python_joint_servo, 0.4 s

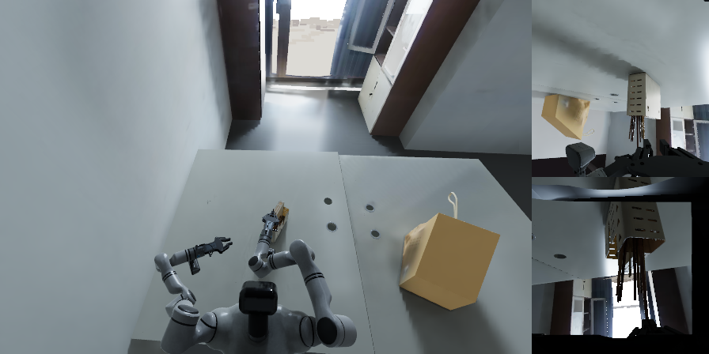R joints 93 108 -164 -77 -161 -96 126, 529 -43 301, 94 -19 -30, 21 98 3, 4. L joints -23 -112 35 58 107 104 -267, 393 183 227, 46 -84 -28, 87 50 -7, 19. Camera -64 -30 1349, 63 2 -78, 3 -100 0
right.servo_j([1.622, 1.892, -2.865, -1.344, -2.818, -1.669, 2.196])
right.gripper.move(0.004)
left.servo_j([-0.396, -1.962, 0.602, 1.012, 1.862, 1.807, -4.664])
left.gripper.move(0.019)

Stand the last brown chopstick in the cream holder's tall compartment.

right.servo_j([1.553, 2.017, -2.944, -1.183, -2.879, -1.587, 2.253])
right.gripper.move(0.000)
left.gripper.move(0.020)
